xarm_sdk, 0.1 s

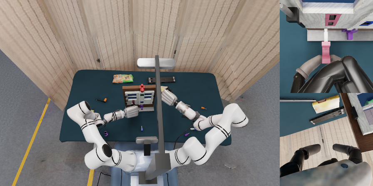R 435 -154 298, 80 -12 -59, 29 94 20, 25, tips 14 95 118, 4 121 150, -8 78 94, -25 82 77, -43 76 77. L 385 90 140, 36 -2 -93, 2 -100 3, 12, tips 17 97 112, 43 109 138, 34 75 79, 51 74 70, 61 80 51. Camera -129 49 1255, 51 -2 -86, -2 -100 0
right.set_servo_cartesian([435.0, -154.2, 297.9, 161.1, 51.6, 147.6])
right.set_gripper_position(209)
right.move_thumb(14.0, 95.0, 118.1)
right.move_index(4.5, 120.8, 150.2)
right.move_middle(-8.0, 77.6, 94.0)
right.move_ring(-24.7, 81.6, 77.4)
right.move_little(-43.2, 75.6, 77.2)
left.set_servo_cartesian([384.7, 90.0, 140.4, 178.4, -21.2, 2.0])
left.set_gripper_position(101)
left.move_thumb(16.6, 96.8, 111.8)
left.move_index(43.5, 109.2, 138.3)
left.move_middle(34.2, 75.4, 78.6)
left.move_ring(50.9, 74.3, 69.8)
left.move_little(60.9, 80.4, 51.1)

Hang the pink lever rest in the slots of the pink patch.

right.set_servo_cartesian([433.2, -186.7, 281.3, 161.2, 48.1, 142.3])
right.set_gripper_position(207)
right.move_thumb(14.0, 95.3, 117.5)
right.move_index(4.5, 120.1, 150.0)
right.move_little(-43.2, 75.6, 77.1)
left.set_servo_cartesian([393.8, 80.3, 150.5, 179.0, -20.5, 1.5])
left.set_gripper_position(0)
left.move_thumb(16.6, 96.8, 111.9)
